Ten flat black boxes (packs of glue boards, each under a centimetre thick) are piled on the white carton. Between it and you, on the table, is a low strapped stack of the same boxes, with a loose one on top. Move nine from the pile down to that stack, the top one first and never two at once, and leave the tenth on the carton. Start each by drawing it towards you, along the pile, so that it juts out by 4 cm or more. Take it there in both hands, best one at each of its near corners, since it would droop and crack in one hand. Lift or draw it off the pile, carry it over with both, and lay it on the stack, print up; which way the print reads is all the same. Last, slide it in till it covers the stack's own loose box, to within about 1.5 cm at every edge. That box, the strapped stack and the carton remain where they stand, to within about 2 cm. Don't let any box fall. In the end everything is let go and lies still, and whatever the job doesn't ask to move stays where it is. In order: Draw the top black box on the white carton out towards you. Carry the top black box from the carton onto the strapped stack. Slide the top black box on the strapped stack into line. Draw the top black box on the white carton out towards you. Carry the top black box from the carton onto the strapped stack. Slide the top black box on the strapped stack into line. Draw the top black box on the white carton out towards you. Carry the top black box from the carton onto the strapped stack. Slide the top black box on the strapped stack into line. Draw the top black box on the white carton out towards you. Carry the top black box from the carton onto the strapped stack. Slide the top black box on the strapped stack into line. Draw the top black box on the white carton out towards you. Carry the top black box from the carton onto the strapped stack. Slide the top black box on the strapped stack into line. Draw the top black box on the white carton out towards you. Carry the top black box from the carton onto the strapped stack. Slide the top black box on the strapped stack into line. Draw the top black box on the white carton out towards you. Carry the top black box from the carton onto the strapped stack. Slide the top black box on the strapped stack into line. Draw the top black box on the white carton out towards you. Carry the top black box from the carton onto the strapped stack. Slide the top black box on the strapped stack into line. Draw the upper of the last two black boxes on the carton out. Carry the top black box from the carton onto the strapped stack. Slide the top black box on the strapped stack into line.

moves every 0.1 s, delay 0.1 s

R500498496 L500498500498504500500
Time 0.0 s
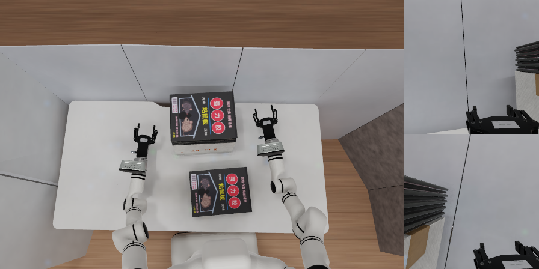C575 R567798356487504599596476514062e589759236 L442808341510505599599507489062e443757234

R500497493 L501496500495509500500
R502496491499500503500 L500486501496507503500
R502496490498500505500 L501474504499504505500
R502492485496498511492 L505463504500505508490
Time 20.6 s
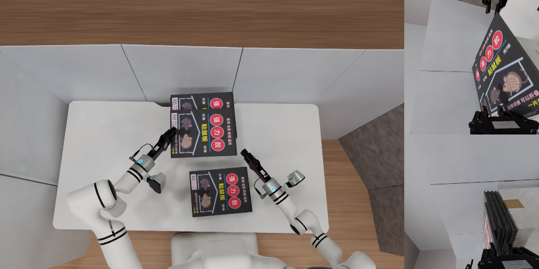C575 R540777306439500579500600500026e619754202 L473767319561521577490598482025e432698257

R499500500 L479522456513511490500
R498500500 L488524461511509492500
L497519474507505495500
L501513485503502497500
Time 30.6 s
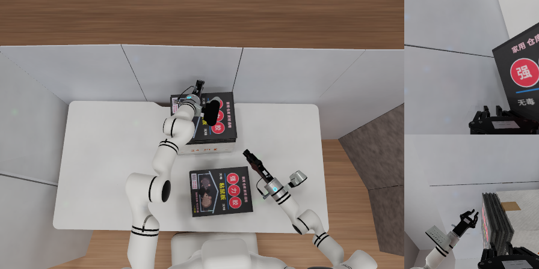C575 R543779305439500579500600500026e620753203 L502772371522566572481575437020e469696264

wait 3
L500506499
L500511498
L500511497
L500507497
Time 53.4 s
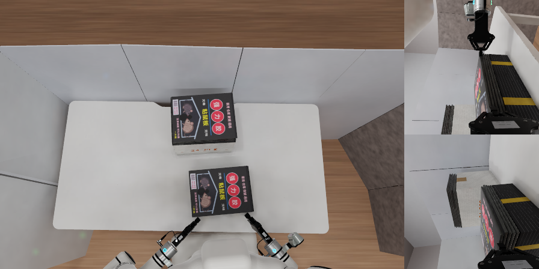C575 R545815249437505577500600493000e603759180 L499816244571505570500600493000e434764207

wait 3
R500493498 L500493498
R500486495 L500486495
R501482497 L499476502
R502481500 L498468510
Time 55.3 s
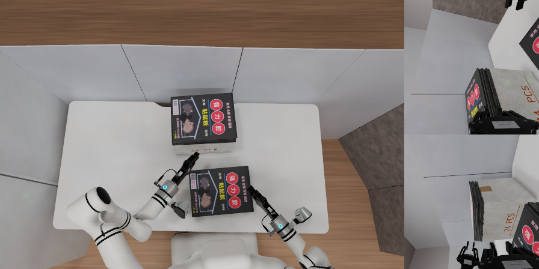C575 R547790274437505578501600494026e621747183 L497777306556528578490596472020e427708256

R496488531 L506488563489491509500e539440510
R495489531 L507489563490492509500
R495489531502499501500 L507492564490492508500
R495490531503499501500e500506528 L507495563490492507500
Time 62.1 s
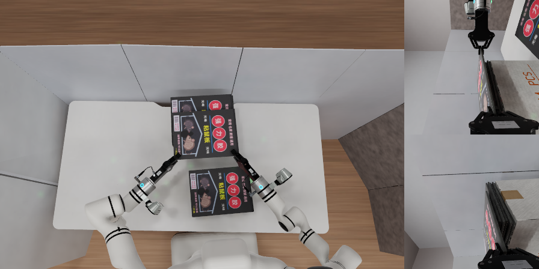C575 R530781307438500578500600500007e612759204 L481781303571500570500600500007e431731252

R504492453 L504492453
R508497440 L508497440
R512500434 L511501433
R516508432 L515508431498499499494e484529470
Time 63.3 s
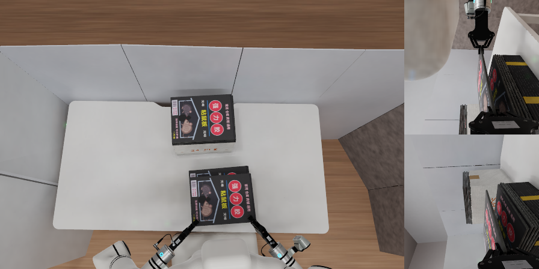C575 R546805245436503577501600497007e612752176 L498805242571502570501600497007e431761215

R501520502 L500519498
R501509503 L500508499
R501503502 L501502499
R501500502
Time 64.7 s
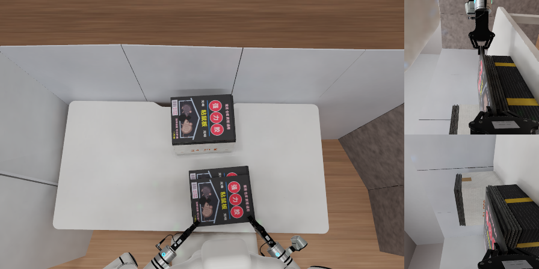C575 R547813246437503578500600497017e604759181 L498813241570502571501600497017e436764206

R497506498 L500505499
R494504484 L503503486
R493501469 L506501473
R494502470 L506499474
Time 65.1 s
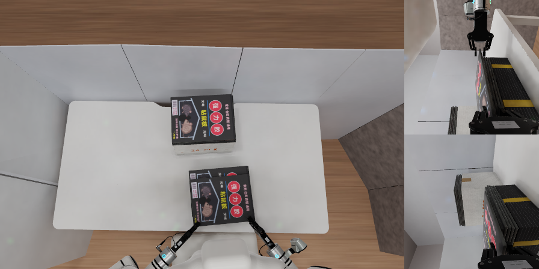C575 R547814240438502578500600498026e601761180 L499814236571502570500600497025e437765202

R498502480 L502500482
R498501489499499500475 L500500491500500500474
R497502493499499500475 L500500496500500500474
R497502504499499500487 L499500508501500500487
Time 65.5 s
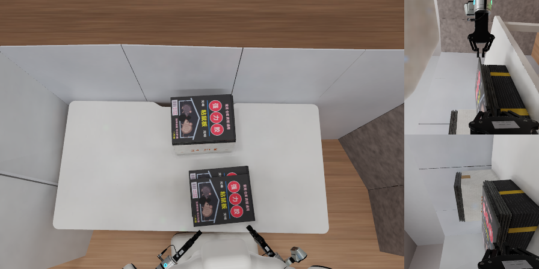C575 R547814236438502578500600497000e599761178 L500814231571503571500600496000e438765198

R496502514 L498500517
R497500523 L497500527e489496520
R498500527e508499506 L496500531e488495523
R498500522e505500505 L497500525
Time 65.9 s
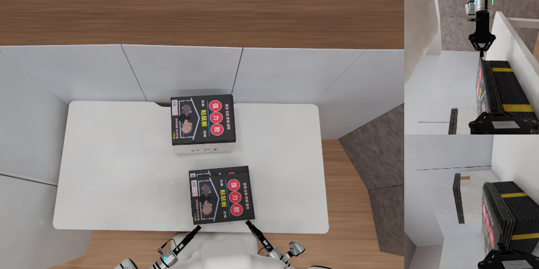C575 R545814245438503578500600496000e601760180 L499814240571502571501600496000e436765202

R498501515 L498500518
R498502505 L499501509
L498501504
R499502498 L499501502
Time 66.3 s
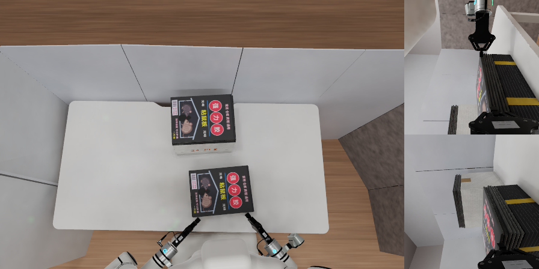C575 R545814249438502578500600497000e602760181 L499814244571502570501600497000e435764206

R499502498
R499502498
R499501498
hold
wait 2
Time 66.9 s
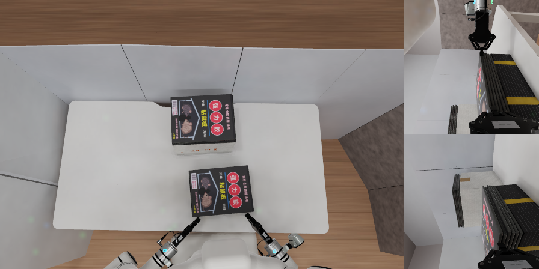C575 R545814248437503578500600496000e603759180 L499814245571502570500600497000e434764208

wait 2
R500493498 L499493497
R500486495 L500486495
R502482497 L499474503
R504481501 L498465512
R504476509501500500514 L496458533499501499514
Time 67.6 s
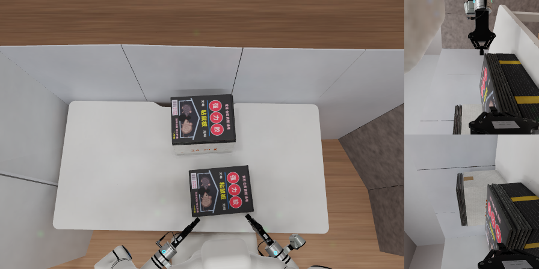C575 R545808248437503578500600496000e607756177 L498807245571503571499600497000e430760214

R504473516500500499507 L498456548499501499507
R504474523500500499512 L499459558500500500509
R503477525501500500507 L500464560
R501480529501501500516 L500469563497497503511
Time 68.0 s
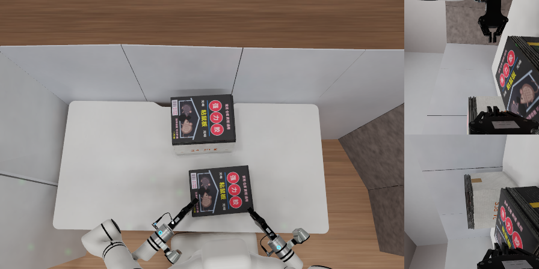C575 R546798255437503578500600496012e615749176 L497790265571503571500600495009e424745235

R500482531501501500511 L501472564494494505508
R499484532501500500507 L503476565491493506506
R498486532 L502479566489492507500
R498487533 L503481567489491508500
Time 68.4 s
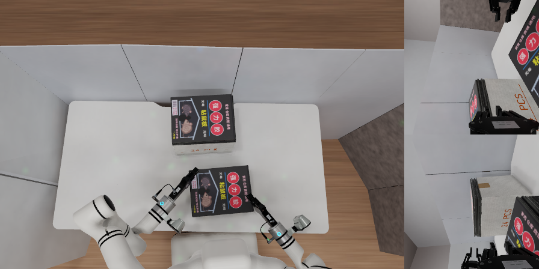C575 R546792267437503578500600496025e618748180 L497781292563517576493598484019e426723252

R497488533502500500500 L504484567488491508500
R497490534 L505487568487491508500
R496490534 L506489568488490509500
R495490534502501501500 L507492568489490509500e546450504
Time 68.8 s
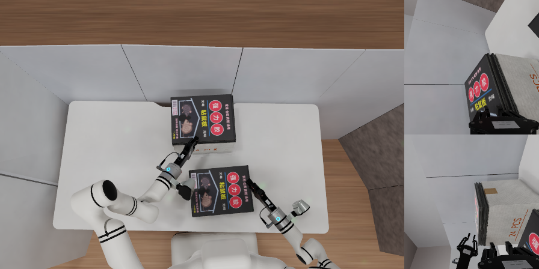C575 R545788281437502578501600498025e620750187 L497776321547539579486592463020e436696259

R495491534 L508495568488491508500e551463502
R495494535e499507528 L508498568489492508500
R495495535 L509501567489493508500
R494496532 L509506559491494506500
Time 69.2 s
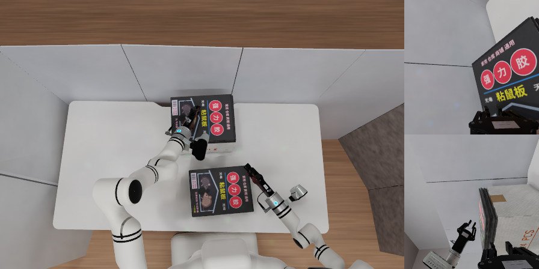C575 R543785296438501579500600499025e619753197 L499776354529559575482581444020e457686261

R495497529 L508507552493495505500
R496498520501501500500 L505510534495498504500
R497499512 L503508519497499502500
R498500506 L499509507
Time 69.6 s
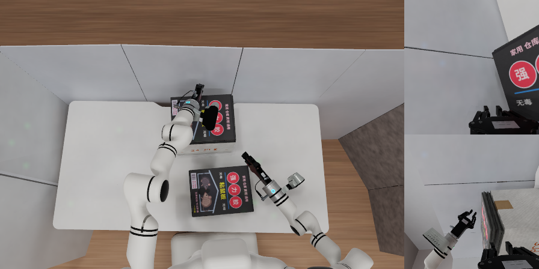C575 R542785304438501579500600500025e618754204 L502776370523564573482577438020e468695264

R500499503 L499505501e495508502
L498504498e493503501
L497502500
L498502500
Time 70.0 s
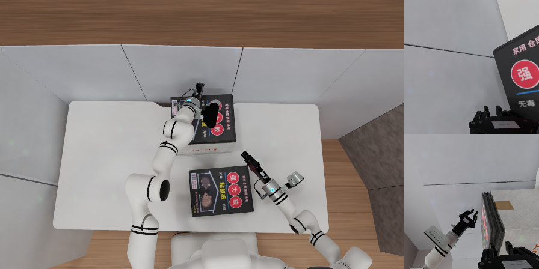C575 R542785305438500579500600500025e618755205 L502777371522565572482576437020e468699264

L499502499
L500502499
hold
hold
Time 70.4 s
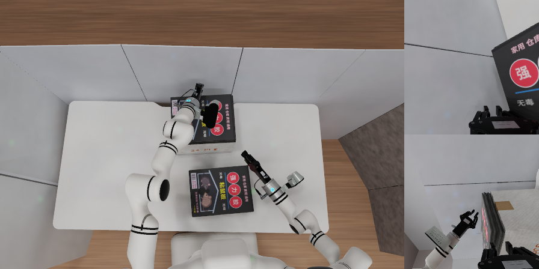C575 R542785305439500579500600500025e618755205 L501778371522566572481576437020e468700264

hold
hold
L500506499
L500511498
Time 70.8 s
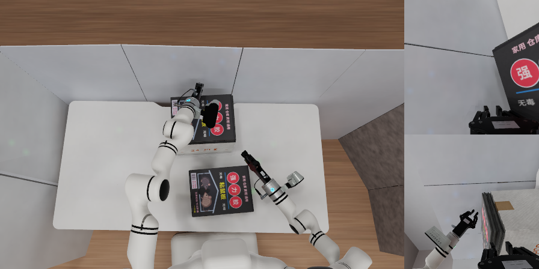C575 R542785305439500579500600500025e617755205 L501778371522566572482576437020e468700264

L500510498
L499506498
L499503492
L500501486
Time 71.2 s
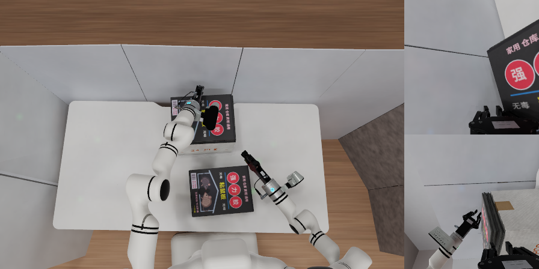C575 R542785305439500579500600500025e617755205 L502782369522566572482575437020e468700264

L502498478
L502498473
L502498471
L502498471
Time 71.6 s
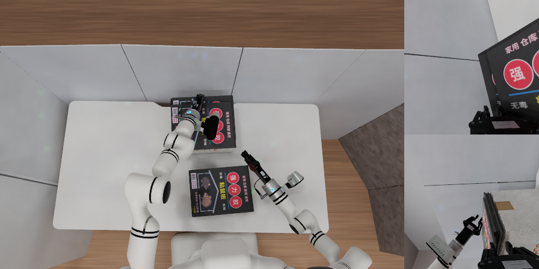C575 R542785305439500579500600500025e617755205 L502782360522566572482575437019e470690262

L500490477
L498483482e514475487
L489481483502500500506e508475488
R499500500 L482485479503504503506
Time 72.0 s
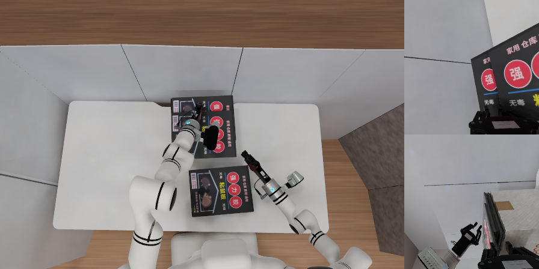C575 R542785305439500579500600500025e617755205 L501778349522565572481576437022e472680258

R498500501 L469489471506504497500
L465489467511509493500
R499499500 L459496462514511490500
R499500500 L459498461517512488500e442540515
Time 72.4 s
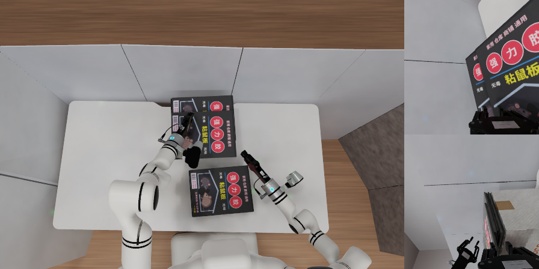C575 R541784306439500579500600500025e617755205 L490774337534555576480583449025e462678258

R498500500 L459503458518513488500e441560511
R498500500 L462507456519515488500
L464512455518514488500
R498499500 L466517452517514489500
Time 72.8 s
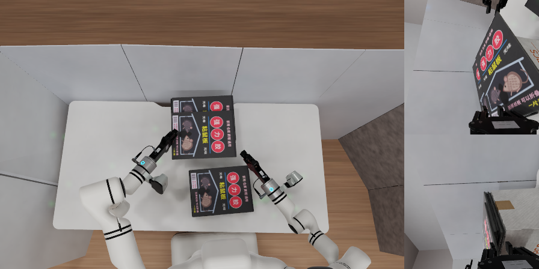C575 R541784306439500579500600500025e617755205 L473774319560521577490598482025e436705259

R498499500 L478522455514511491500
R498499500 L488525460511508493500
L498518474506506495500
L501513485503503497500
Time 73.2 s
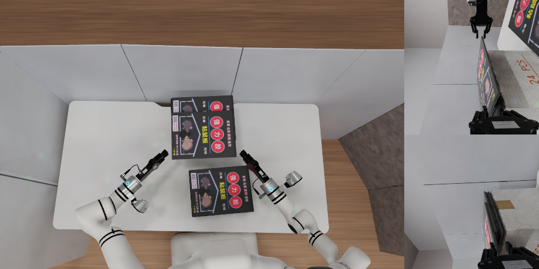C575 R540784306439500579500600500025e617756205 L468783303572502570499600498025e425730249

L502505494
L501502498
hold
hold
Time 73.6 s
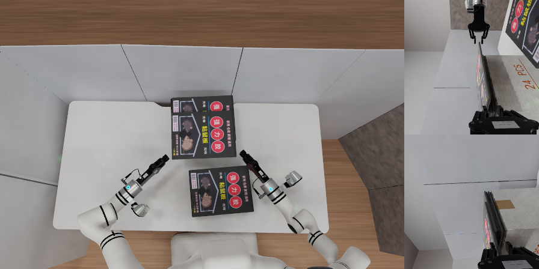C575 R540784306439500579500600500025e615757205 L468784302572500569500600499025e426735247

R487500501 L511499503
R474500502 L522499506501501500500
R470499501500501501500 L526499507
R474498501 L523498507
R484499500500501501490 L514499504500501500490
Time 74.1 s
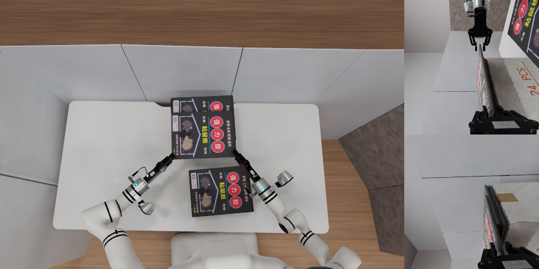C575 R531784307439500580501600500025e611760204 L476784304573500569500600500025e428734249

R493499500500500501490 L507499502500501500490
R499500500500500500479 L502499502500500500478
R500500500500500500484 L501499501500500500483
R500500500500500500494 L500499501500500500494
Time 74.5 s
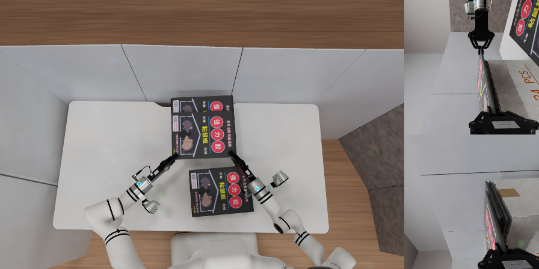C575 R528784307440500580500600500007e608762204 L479784304573500568500600500007e430733250

R500500500500500500494 L500499501500500500494
R500500500500500500494 L500499501500500500494
hold
R500497493 L500497494
R500494487 L501494488
R503492469 L504492470
R506491454 L506491455
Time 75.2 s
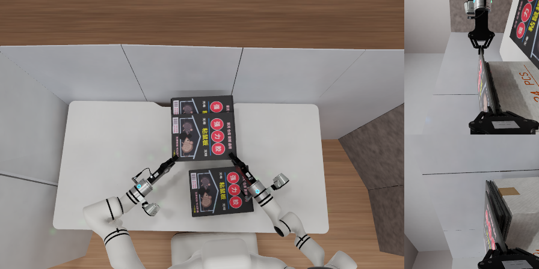C575 R529782301440500580500600501007e609760197 L479782299573499568500600501007e429733250

R510496442 L510495442
R513499437499498500494 L513499435499499500494
R517506436e521471467 L517506433e487525474
R520509436499498500494 L520509434498498498493e485530465
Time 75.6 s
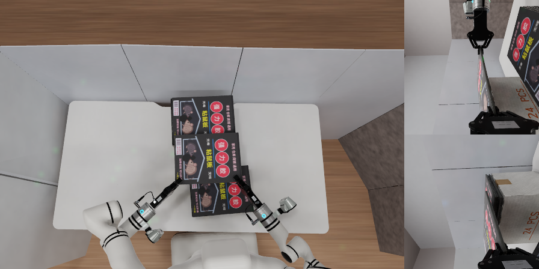C575 R533781279439500579500600500007e614754183 L484780277572500569499600502007e428737246

R522517439 L522517436497498498493
R524524442498498499494 L523524439496498498493
R523536451497498499494 L522536448496498499494
R522546460497498499494 L521546456497499499494e508533444
